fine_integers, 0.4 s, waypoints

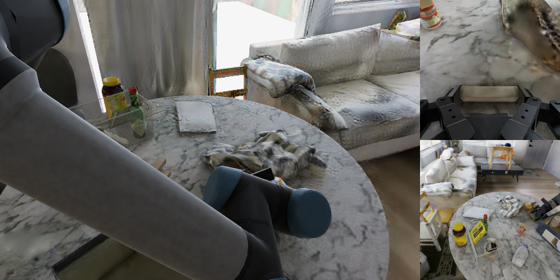R 565 -288 19, 32 63 -71, 89 -45 0, 74. Camera 143 -511 572, 66 47 -58, 58 -82 0
56463,-28777,1917,-21991,-13538,-9162,7374

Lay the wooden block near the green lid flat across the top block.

56941,-28093,4013,-22461,-13463,-8813,6363
